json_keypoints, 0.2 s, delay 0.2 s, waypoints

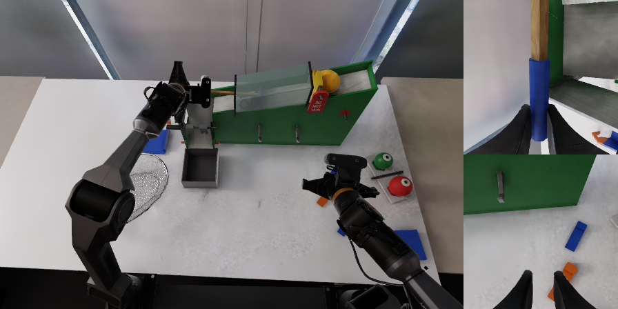R 290 -223 214, 69 -6 -72, -8 -100 1, 18. L 537 194 237, 71 7 -70, -71 3 -71, 14. Camera 3 0 875, 46 5 -89, 6 -100 -2
{"right": {"points": [207.7, -215.8, 300.8, 291.6, -204.4, 213.8, 288.7, -242.0, 214.1]}, "left": {"points": [451.8, 186.6, 321.1, 524.7, 194.9, 224.6, 548.5, 194.0, 248.5]}}

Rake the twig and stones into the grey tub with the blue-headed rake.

{"right": {"points": [207.3, -215.1, 300.0, 291.5, -203.8, 213.1, 288.5, -241.8, 213.6]}, "left": {"points": [448.2, 243.4, 327.9, 525.9, 265.1, 238.4, 540.0, 262.7, 252.3]}}
